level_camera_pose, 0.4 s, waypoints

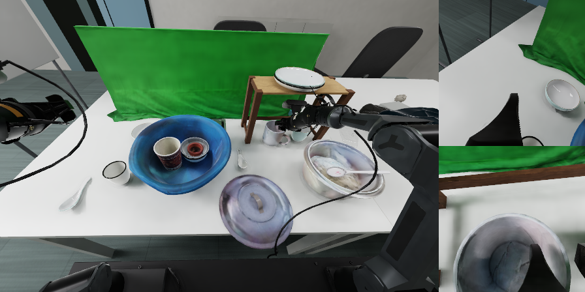R 319 438 541, -1 77 64, 100 4 -3, 37. L -395 215 286, -43 48 76, 82 -13 55, 78. Camera 527, 2 73 68, 100 -3 0
R580609385499577564600504497037 L401554321457548576582487555078

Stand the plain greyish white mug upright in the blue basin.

R580609385499577564600504497000 L401554321457548576582487555077
